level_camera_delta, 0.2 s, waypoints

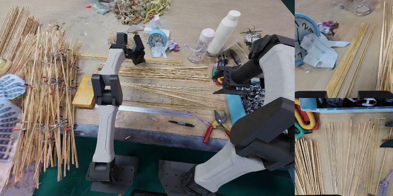R 310 454 299, 1 98 19, -9 19 -98, 73. L -28 574 573, 79 49 37, 33 17 -93, 10. Camera 598, 0 89 46, 100 0 0

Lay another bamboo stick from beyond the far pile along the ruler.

R500500500500500500501 L500519495495500500501
